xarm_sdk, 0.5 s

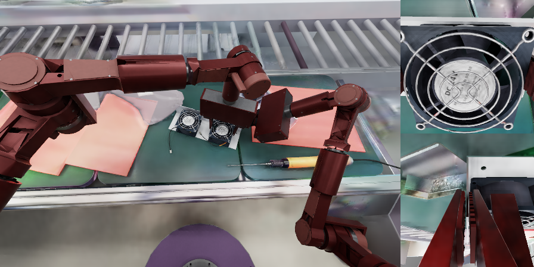R 586 -157 52, 21 61 -76, -94 33 0, 2. L 576 -84 40, 0 0 -100, -32 -95 0, 80. Base. Head 0 62. Camera 259 1 584, 48 0 -88, 0 -100 0
right.set_servo_cartesian([585.6, -157.2, 51.7, -179.9, 40.2, -109.2])
right.set_gripper_position(21)
left.set_servo_cartesian([576.0, -83.6, 40.0, -179.9, -0.2, -18.6])
left.set_gripper_position(739)
base.move(0.0, 0.0, 0.0)
head.move(0.0, 61.8)

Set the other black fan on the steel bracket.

right.set_servo_cartesian([585.5, -157.3, 51.7, -179.9, 40.2, -109.2])
right.set_gripper_position(0)
left.set_servo_cartesian([575.9, -83.9, 39.7, -180.0, -0.2, -18.7])
left.set_gripper_position(850)
head.move(0.0, 61.7)
